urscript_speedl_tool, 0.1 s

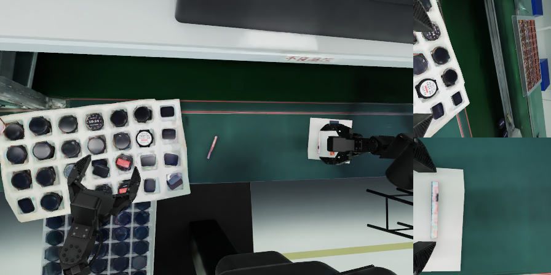R 585 887 -2, -14 99 0, 4 0 100, 96. L -116 688 -39, 22 59 78, 96 1 -27, 108. Camera 895, 17 99 2, 99 -17 0

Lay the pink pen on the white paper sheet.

speedl(in_tool([0.062, -0.002, -0.115, 0.02, 0.01, -0.01]), a=5) # right
rq_move(27) # right
speedl(in_tool([0.000, 0.000, 0.000, 0.00, 0.00, 0.00]), a=5) # left
rq_move(0) # left
